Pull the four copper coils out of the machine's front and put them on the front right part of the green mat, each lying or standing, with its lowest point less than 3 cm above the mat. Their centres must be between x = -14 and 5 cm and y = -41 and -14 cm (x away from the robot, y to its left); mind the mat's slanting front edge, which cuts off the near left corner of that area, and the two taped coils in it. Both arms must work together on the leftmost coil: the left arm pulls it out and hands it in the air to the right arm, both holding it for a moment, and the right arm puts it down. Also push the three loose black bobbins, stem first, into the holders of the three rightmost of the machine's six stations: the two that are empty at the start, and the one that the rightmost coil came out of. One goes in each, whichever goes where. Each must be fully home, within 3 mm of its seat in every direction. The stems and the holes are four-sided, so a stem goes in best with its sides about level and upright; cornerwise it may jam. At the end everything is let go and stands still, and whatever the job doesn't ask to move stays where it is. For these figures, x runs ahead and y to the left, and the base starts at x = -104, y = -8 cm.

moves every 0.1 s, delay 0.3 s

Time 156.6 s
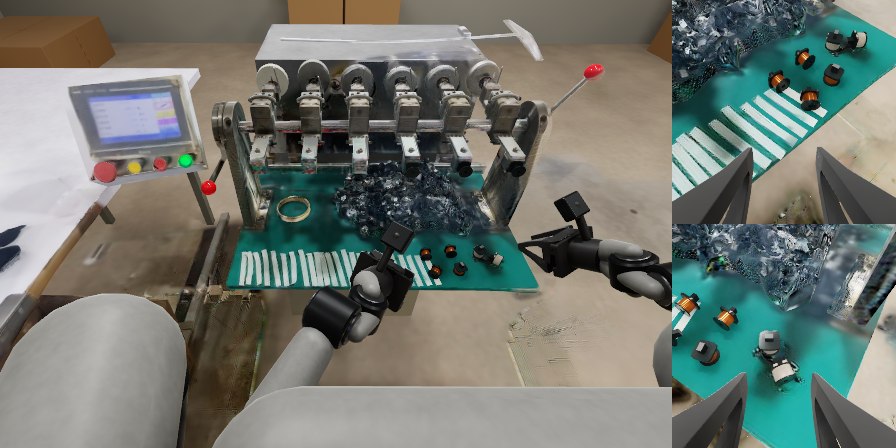C545 R596626362460557572587500549039e607579241 L530627347557551565576499435040e456604245

hold
hold
hold
hold
hold
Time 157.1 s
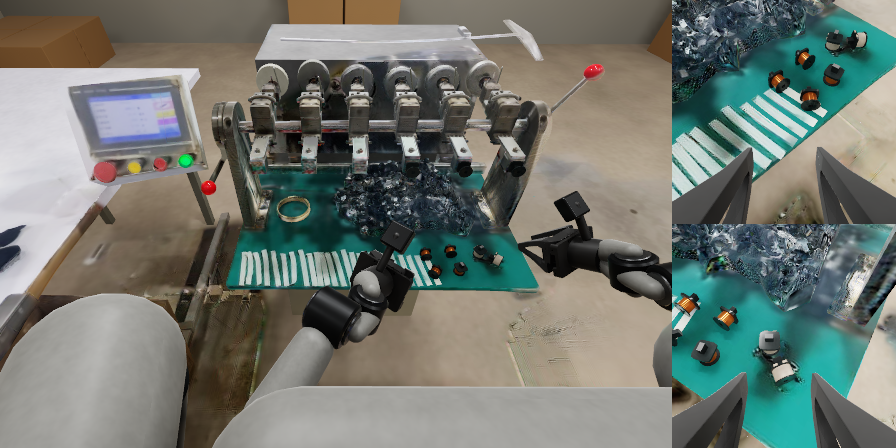C545 R596626362460557572587500549039e607579241 L530627347557551565576499435040e456604245

done
